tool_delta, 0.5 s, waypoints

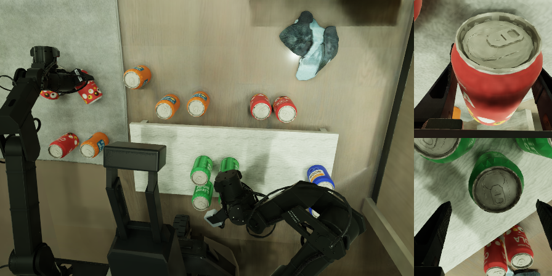R -16 792 -461, -14 98 -14, -71 0 71, 87. L -548 978 -202, 13 97 -23, 86 0 51, 66. Camera 1014, -11 92 -37, 99 11 0

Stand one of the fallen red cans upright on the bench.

R390515489496512524501 L427512450476493546460
